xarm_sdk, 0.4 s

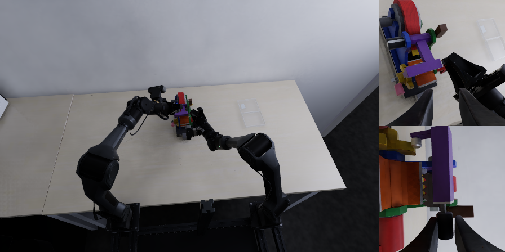R 453 -5 140, 88 41 -23, 24 2 97, 15. L 401 84 247, 47 -50 -73, -23 -87 45, 26. Camera -173 20 1005, 54 0 -84, -2 -100 -1
right.set_servo_cartesian([453.5, -4.5, 139.8, 103.1, -4.6, 114.1])
right.set_gripper_position(130)
left.set_servo_cartesian([400.7, 83.7, 246.9, 148.6, -31.1, 2.7])
left.set_gripper_position(220)

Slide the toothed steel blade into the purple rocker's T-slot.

right.set_servo_cartesian([452.3, 5.0, 141.3, 102.9, -4.6, 114.6])
right.set_gripper_position(0)
left.set_servo_cartesian([400.7, 83.7, 246.9, 148.5, -31.1, 2.8])
left.set_gripper_position(214)
